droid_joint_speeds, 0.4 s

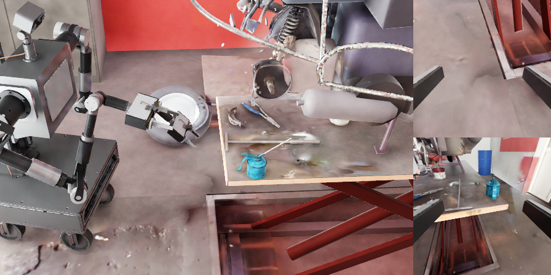R joints 141 -103 -111 -110 -22 88 15, 669 -139 152, 98 -3 -21, -3 -100 0, 82. L joints -81 -89 101 -101 14 47 -17, 631 426 -395, 72 3 -69, 2 -100 -2, 82. Torso joints 151. Base. Camera 1079 -1634 1297, -14 77 -62, 98 18 0

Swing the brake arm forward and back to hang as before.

[0.00, 0.00, 0.00, 0.00, 0.00, 0.00, 0.00, 0.00, 0.00, 0.00, 0.00, 0.00, 0.00, 0.00, 0.00, 0.00, 0.000, 0.048, -0.013, 0.097]
